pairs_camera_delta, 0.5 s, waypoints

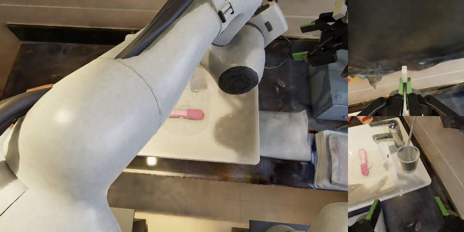R 339 -201 733, -69 -3 72, 36 -88 30, 91. L 188 -299 694, 22 -70 68, 97 22 -9, 7. Camera 918, -4 -34 -94

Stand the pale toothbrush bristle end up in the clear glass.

R: position x=+0 y=+0 z=+0 rotation rx=+0.0 ry=-0.1 rz=+0.0 grip=-1 | L: position x=+3 y=+7 z=+23 rotation rx=-0.4 ry=+2.0 rz=+0.9 grip=-7
